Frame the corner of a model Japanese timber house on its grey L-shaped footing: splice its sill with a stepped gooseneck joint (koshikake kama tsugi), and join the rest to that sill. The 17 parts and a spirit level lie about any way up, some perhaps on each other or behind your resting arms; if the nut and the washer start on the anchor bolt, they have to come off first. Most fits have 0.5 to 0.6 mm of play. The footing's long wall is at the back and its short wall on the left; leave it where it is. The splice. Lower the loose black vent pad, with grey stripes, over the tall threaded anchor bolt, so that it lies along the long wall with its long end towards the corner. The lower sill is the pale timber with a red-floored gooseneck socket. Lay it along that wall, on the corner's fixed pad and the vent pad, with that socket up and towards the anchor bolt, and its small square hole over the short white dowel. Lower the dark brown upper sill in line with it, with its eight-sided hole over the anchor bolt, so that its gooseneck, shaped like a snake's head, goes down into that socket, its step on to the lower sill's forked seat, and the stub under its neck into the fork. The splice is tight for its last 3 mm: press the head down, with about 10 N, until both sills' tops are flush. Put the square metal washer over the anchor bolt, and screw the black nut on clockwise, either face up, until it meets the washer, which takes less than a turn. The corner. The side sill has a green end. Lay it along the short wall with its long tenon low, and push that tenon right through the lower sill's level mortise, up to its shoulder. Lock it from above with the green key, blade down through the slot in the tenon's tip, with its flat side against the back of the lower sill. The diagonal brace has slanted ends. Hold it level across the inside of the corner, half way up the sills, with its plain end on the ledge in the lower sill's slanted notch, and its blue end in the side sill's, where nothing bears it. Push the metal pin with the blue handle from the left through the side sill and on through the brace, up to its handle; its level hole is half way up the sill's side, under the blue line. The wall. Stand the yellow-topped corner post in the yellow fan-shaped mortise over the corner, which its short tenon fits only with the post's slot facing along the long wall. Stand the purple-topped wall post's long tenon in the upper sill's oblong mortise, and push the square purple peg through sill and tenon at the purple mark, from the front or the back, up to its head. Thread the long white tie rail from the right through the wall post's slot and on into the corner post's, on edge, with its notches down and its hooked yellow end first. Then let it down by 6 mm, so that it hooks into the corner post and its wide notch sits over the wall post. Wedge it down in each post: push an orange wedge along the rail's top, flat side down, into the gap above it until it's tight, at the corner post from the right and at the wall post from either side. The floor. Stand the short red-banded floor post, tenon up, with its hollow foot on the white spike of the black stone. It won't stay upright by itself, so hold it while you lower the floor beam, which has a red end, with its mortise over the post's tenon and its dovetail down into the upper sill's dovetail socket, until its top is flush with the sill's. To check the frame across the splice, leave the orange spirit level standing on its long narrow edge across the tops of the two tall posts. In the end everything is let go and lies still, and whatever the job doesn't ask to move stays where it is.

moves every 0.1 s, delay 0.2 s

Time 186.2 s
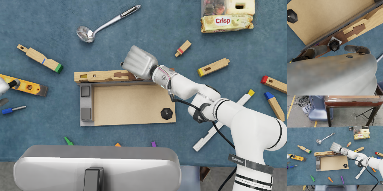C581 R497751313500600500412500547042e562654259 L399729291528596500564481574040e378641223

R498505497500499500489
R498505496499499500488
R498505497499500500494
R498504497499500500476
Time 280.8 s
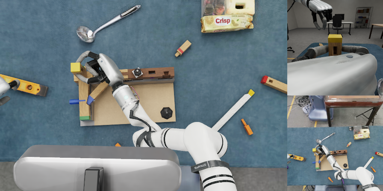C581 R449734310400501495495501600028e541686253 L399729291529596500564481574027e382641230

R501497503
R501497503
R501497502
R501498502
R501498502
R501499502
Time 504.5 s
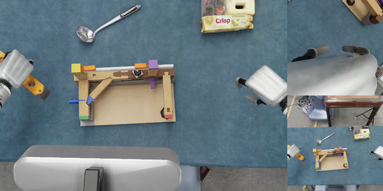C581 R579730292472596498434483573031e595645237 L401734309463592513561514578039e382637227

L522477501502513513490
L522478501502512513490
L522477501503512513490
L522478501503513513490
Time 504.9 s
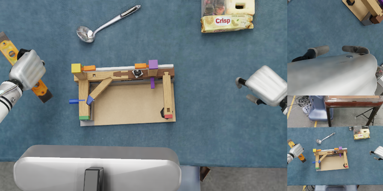C581 R579730292472596498434483573031e595645237 L410724309449583524572526565039e390626230

L522479501502513513490
L522481501502513513490
L522483501502512513490
L522486500502512513490
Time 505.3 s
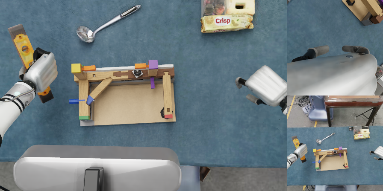C581 R579730292472596498434483573031e595645237 L420716310440570538577539550039e398618232

L522486501502513513490
L522487501502513513490
L522487501502513513490
L523488500502513513490
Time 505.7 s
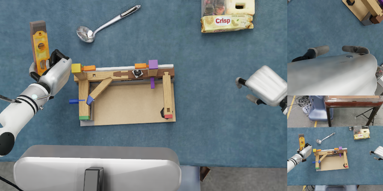C581 R579730292472596498434483573031e595645237 L431710310436555554576555534039e409611234

L523489499502513514490
L523491500502513514490
L523493500502512513490
L523495501502512513490
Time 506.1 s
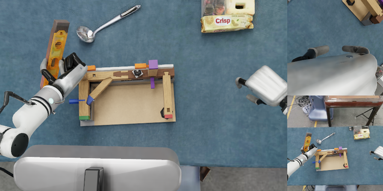C581 R579730292472596498434483573031e595645237 L439706310438542566570568523039e418607234

L523496501502513513490
L522496501502513513490
L522495501502513514490
L523496502502513514490
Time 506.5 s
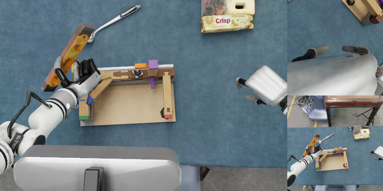C581 R579730292472596498434483573031e595645237 L450705310446528580557581510039e432604234

L523497502502513513490
L523503502502514513490
L524509502503514514490
L524516501503513514490
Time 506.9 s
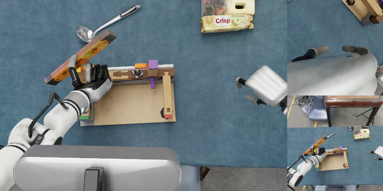C581 R579730292472596498434483573031e595645237 L458704310457517589543590503039e442604233

L524518502503514513490
L523519502502513513490
L521517502502512512490
L516512502502509508490
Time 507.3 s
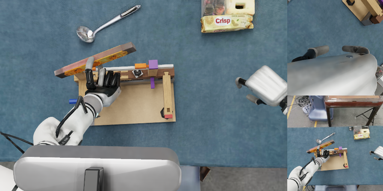C581 R579730292472596498434483573032e595645237 L469712311475507597522598499039e457610234

L511509502501506506490
L512507502502506506490
L511507502502506505490
L508506502501505504490
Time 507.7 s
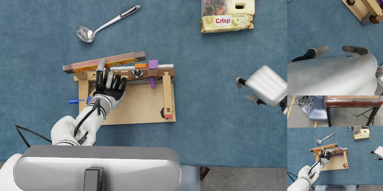C581 R579730292472596498434483573032e595645237 L474717311484504599512599498039e465615235

L507503502501504503490
L505502502
L505502502501502502490
L506502502501502503490
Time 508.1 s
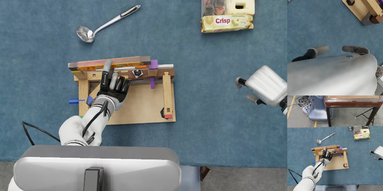C581 R579730292472596498434483573032e595645237 L477720311491502600506600498039e469618234

L504501501
L503500501501501501490
L503501502501501501490
L503500502
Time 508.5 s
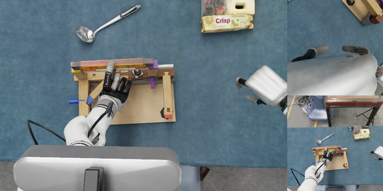C581 R579730292472596498434483573032e595645237 L478721311493502600502600498039e472619234

L502499502
L501498502
L501498502
L501498502
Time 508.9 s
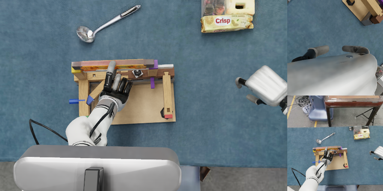C581 R579730292472596498434483573032e595645237 L479722311494502600501600498039e473620233

L501498502
L501498502
L501498501
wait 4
L499501501499499501490
L499503502499498501490
L500504501
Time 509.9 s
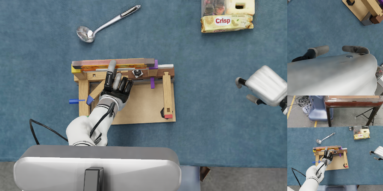C581 R579730292472596498434483573032e595645237 L479721311494501600501600499039e473620233

L500506499
L500506498
L500506499
L500506499
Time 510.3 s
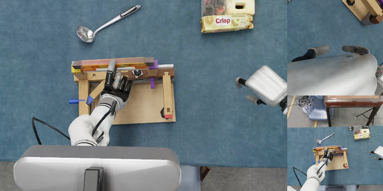C581 R579730292472596498434483573032e595645237 L479722312492501600500600499039e473621234

L499506499
L499505500
L499504500
L499503500
